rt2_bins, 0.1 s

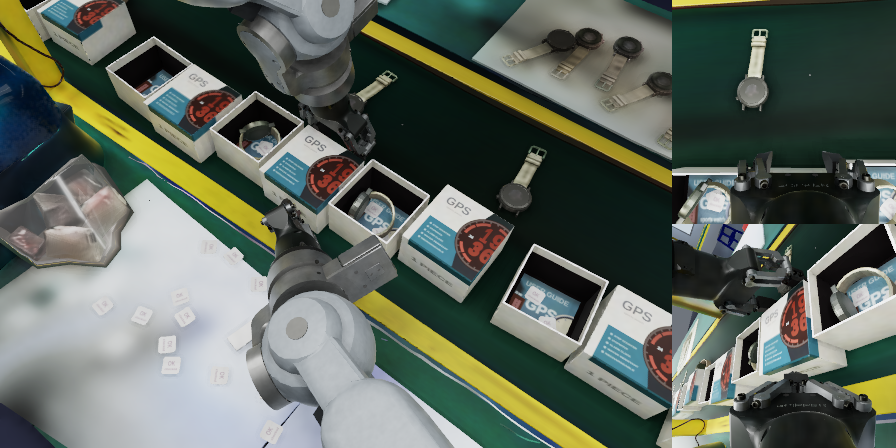R 500 171 36, 57 64 -51, -4 -61 -79, 0. L 626 168 25, 27 0 -96, -5 -100 -1, 61. Camera 216 -123 646, 41 31 -86, 60 -80 0

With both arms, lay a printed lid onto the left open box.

0 128 128 129 128 128 128 255 128 128 129 128 128 128 100
